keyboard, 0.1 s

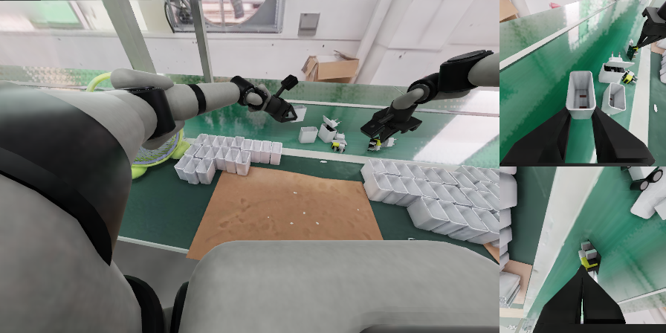R 459 325 446, 21 97 9, -36 -1 93, 0. L 163 300 569, 82 51 26, 34 -6 -94, 30. Base. Camera 375, 0 71 70, 100 0 0

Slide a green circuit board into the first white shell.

R> a5 r3 w6 L> x30
